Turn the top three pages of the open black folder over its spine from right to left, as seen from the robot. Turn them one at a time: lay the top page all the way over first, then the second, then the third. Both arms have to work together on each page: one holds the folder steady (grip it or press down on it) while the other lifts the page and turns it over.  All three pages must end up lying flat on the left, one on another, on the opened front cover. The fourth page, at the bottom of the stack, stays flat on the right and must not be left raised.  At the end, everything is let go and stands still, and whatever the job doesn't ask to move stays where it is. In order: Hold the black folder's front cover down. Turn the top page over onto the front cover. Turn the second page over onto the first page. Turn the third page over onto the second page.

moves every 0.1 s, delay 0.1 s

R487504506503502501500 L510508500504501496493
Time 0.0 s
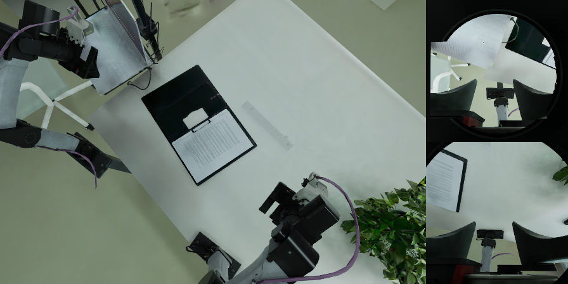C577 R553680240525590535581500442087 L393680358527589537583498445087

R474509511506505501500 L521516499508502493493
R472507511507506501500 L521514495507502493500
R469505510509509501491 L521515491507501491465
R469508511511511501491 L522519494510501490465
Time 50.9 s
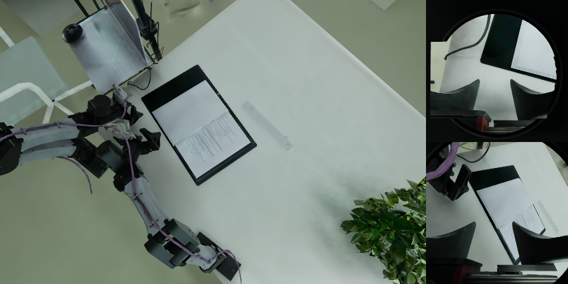C577 R439715310517548586591459504086 L414746347557557559575492435074

R505519489495499498500 L517450515511500489500
R503514492496499498500 L516450514510500489513
R501506496 L515451514510500490513
R500502497 L516449514510500489507
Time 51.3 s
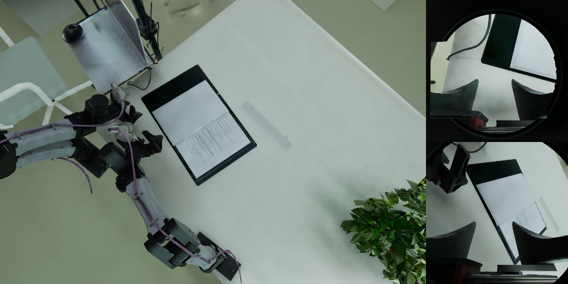C577 R441720308518551584591458506086 L414743347557556559575492435083

R500502497 L516449514510500489500
R500500498 L516453514510500489500
L517455515510500489500
L516457515510500490500
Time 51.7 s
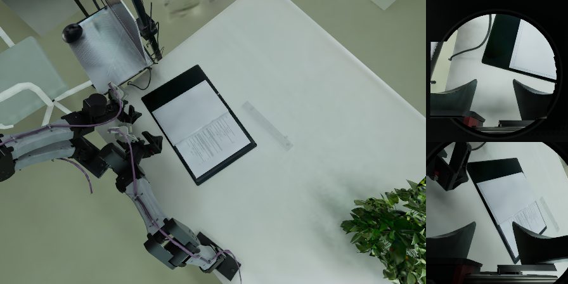C577 R440720307518551584590458507086 L413741347558556560575492435087

L516458514510500490500
L516458514510500490500
L516458514510500490500
L514464513508500491500
L509477508506500494500
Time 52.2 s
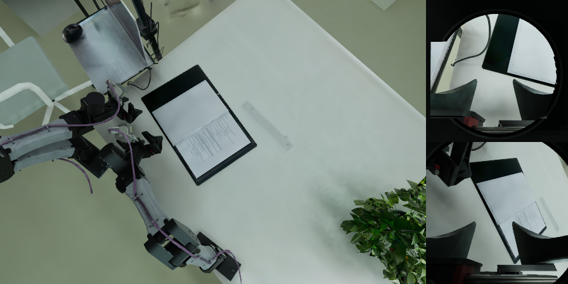C577 R440720307518551584590458507086 L416734349561550562575491434087

L504490504503500497500
L501496501
L500498501
hold
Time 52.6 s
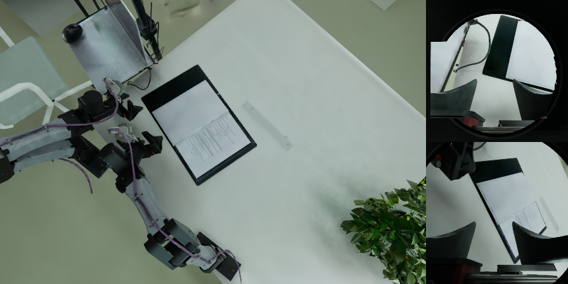C577 R441720307518551584590458507086 L418731350562546564574490434087

hold
hold
hold
hold
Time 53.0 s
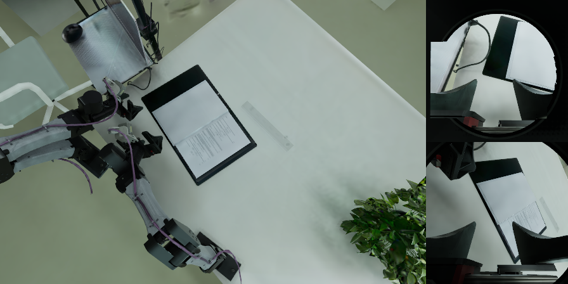C577 R441720307518551584590458507086 L418730350563545564574490434087

hold
hold
hold
hold
